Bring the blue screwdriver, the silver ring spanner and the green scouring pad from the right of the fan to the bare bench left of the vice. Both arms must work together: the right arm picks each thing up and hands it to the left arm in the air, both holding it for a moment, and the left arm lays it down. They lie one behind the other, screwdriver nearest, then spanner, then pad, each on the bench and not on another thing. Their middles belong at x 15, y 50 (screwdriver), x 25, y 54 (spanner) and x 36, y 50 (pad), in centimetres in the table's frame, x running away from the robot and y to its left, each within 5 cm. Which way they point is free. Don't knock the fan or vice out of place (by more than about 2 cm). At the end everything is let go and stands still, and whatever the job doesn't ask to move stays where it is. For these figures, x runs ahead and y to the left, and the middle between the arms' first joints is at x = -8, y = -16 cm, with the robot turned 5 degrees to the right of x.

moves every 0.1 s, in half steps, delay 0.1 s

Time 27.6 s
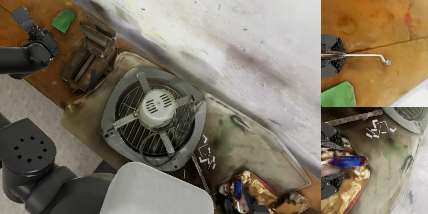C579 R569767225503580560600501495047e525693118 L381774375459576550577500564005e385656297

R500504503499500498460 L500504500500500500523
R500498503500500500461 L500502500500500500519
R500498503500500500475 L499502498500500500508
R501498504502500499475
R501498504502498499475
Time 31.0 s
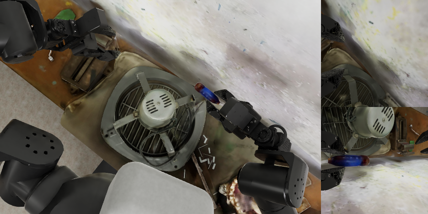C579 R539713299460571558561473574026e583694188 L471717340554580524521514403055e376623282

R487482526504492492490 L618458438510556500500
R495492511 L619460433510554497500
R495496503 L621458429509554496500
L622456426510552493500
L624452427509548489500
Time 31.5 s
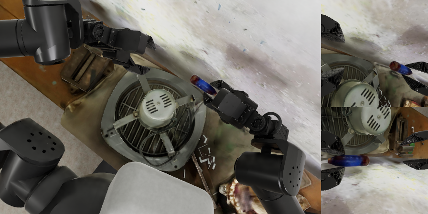C579 R537710303461572557556469577026e584691195 L496709325559581503476521405055e382637296

L612456430509544489500
L601460436507540490500e589598542
L568474454504526492500e566562527
L544482469501516494500
L517492490502506499500
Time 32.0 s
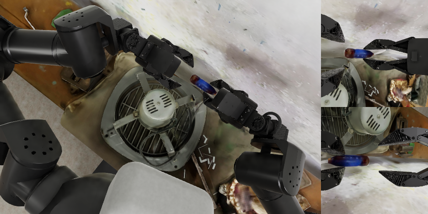C579 R537710304461572557556469577026e584691195 L522700309562577486445530422055e401663308

L509496499
L502498503
L501496502
L502498503
L502498503
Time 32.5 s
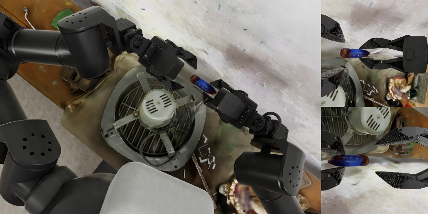C579 R537710304461572558556469577026e584691195 L523700308562577485444530423055e404665309

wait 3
L507508500
L516518498
L530536494
L539548492500502500500
L532542490
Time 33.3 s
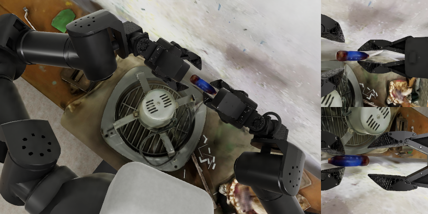C579 R537710304461572558556469577026e584691195 L528704309563577486445532423055e407668309

L523530491
L512514496500500500460
L505506497500500500460
L502502499500500500460
L500500497500500500472
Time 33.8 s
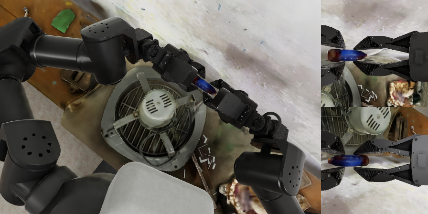C579 R537710304461572558556469577026e584691195 L532709307563577486444532423028e411671310

L499500498500500500474
L500500500500500500474
L500500500500502500474
hold
hold
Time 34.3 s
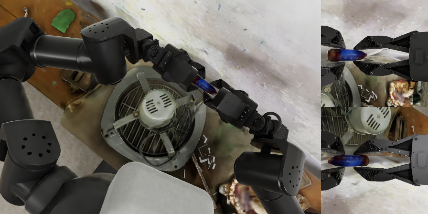C579 R537710304461572558556469577026e584691195 L532709307563577486444532423027e411671310

hold
hold
R500500500500500500529
R500500500500500500529
R500500500500500500525
R500500500498500501511
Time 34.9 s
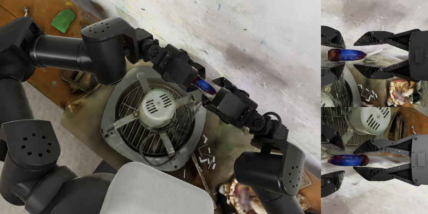C579 R537710304461572558556469577042e584691195 L532709307562577485443531424027e411671310

hold
hold
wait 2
R510494490
R519486482
R544472459 L490504510498498501490
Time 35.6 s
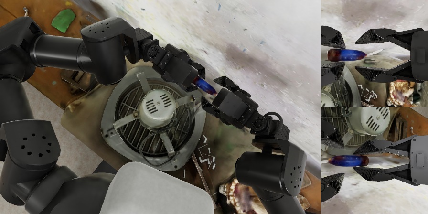C579 R537709303460572557556470577052e584691195 L532709307562577485443532424027e411671310

R563462436 L478508518498496504490
R591470421 L448520541495492506490
R606484410 L426526558491490509490
R604498414 L397534580489482513490
R592500422 L387536583489478513490
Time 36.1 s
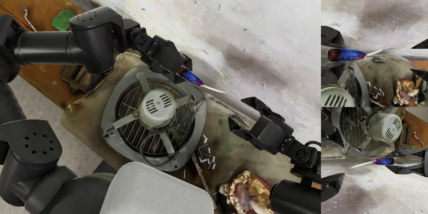C579 R557702285460572557555469577052e591686174 L520713316560579485446525419027e401665307

R562502446 L376536585492472513490
R545504466e489502461 L372534579492470513490e433404461
R516502484e491508484 L366532570494466512490
R507502495 L363532565495462511490
L358530556497460510490e479354453
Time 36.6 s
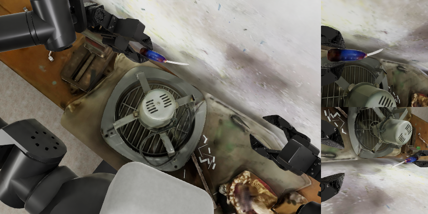C579 R568702275461572557556470577052e590685159 L490720335556582493468514406027e385642297

L357528550499456508490e491368453
L350528540500452510490
L353522531499450506490
L357516523502448503490
L362512517504444502490
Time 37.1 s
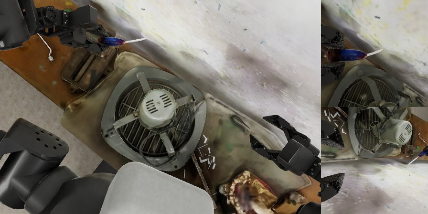C579 R568702274460572557556470577052e590685159 L455725347551584516509514401027e381615284

L365514507504442499490
L367516503506442498490
L373524497503440498490
L379530495504438495490
L390538490504438492490
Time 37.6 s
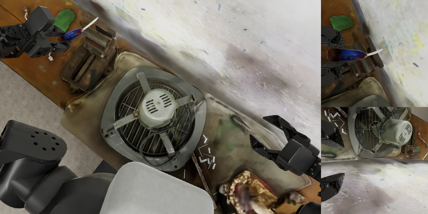C579 R568702274460572557556470577052e590685159 L422728351536581546558519421027e377608272

L394546485503436490490
L402554479503434490490
L411560478504434488490
L423570471504436485490
L428574470504436485490
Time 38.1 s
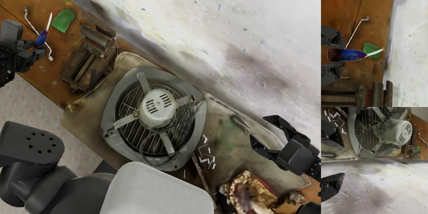C579 R568702274460572557556470577052e590685159 L396739349509575565594515470027e372616268

L436582465503436483490
L442586463504436485490
L460600464502448486490
L475612471502462489490
L489596481499482496490
